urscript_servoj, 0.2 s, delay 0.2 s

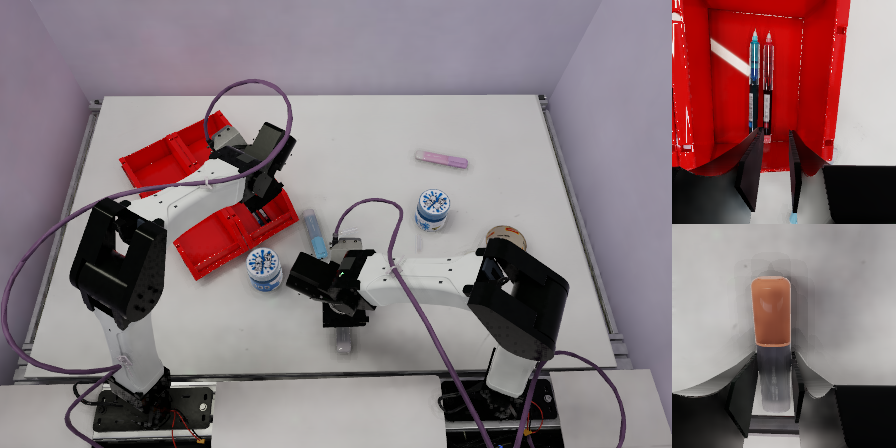R joints 64 100 60 -42 16 62, 155 -33 20, 33 1 -95, 1 -100 -1, 25. L joints -31 107 80 -39 -29 -65, 399 131 87, 57 23 -79, 59 -79 19, 22. Camera -180 -4 953, 50 -2 -86, -3 -100 1
servoj([1.1206, 1.7405, 1.0466, -0.7397, 0.2879, 1.0857]) # right
rq_move(181) # right
servoj([-0.5434, 1.8711, 1.4001, -0.6890, -0.5094, -1.1372]) # left
rq_move(191) # left

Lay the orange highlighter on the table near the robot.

servoj([1.1233, 1.7422, 1.0433, -0.7426, 0.3017, 1.0961]) # right
rq_move(255) # right
rq_move(190) # left
